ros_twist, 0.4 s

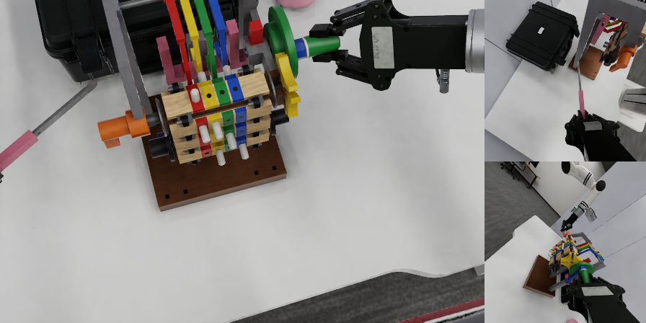R 405 -101 251, 44 82 -37, 64 0 77, 20. L 389 265 184, 10 -14 -98, -86 -50 -2, 10. Camera 110 69 822, 32 -9 -94, -27 -96 0

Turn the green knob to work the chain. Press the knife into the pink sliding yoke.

right_twist: {linear: {x: 0.000, y: 0.000, z: 0.000}, angular: {x: 0.00, y: 0.00, z: 0.00}}
right_gripper: {position: 0.007}
left_twist: {linear: {x: 0.020, y: -0.015, z: 0.048}, angular: {x: 0.00, y: -0.01, z: -0.29}}
left_gripper: {position: 0.000}
